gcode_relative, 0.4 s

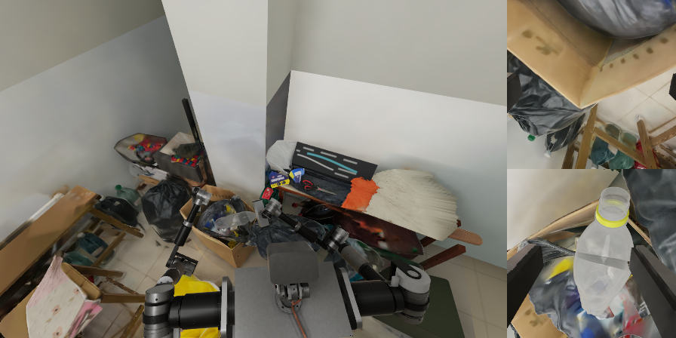R 534 61 292, 50 15 -85, -83 -21 -52, 46. L 592 433 315, 26 22 -94, -96 -5 -28, 81. Camera -88 80 1476, 63 -1 -77, -6 -100 -3

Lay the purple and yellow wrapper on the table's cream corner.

T1 G91 G1 X-41.7 Y-40.9 Z68.6 A-0.2 B0.1 C-0.2 S45.9
T2 G91 G1 X0.0 Y0.0 Z0.0 A0.0 B0.0 C0.0 S81.9
